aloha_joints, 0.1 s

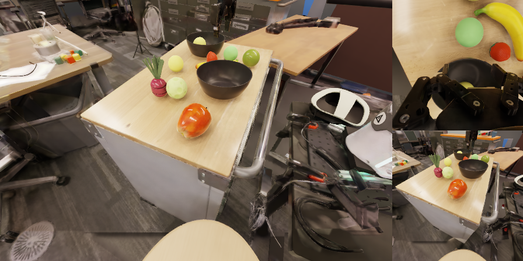R joints -8 18 -16 -107 8 124 -16, 573 -236 92, 0 1 -100, 21 98 1, 79. Camera 378 466 310, 27 -61 -75, -92 -40 -1
[-0.141, 0.307, -0.278, -1.875, 0.132, 2.173, -0.272, 0.90]

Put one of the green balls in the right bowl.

[-0.122, 0.159, -0.286, -2.115, 0.075, 2.279, -0.269, 0.91]
